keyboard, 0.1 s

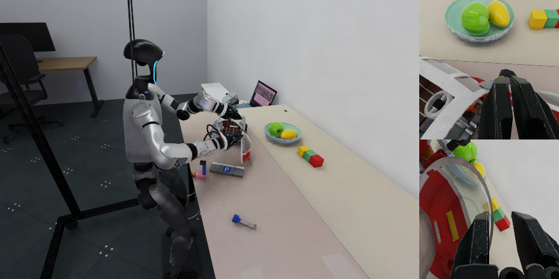R 127 453 747, 81 9 57, 40 -80 -44, 19. L 138 415 859, 85 48 21, 27 -5 -96, 4. Camera 587, 0 53 85, 100 0 0

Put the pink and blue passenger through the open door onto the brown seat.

R> a1 s1 L> x1
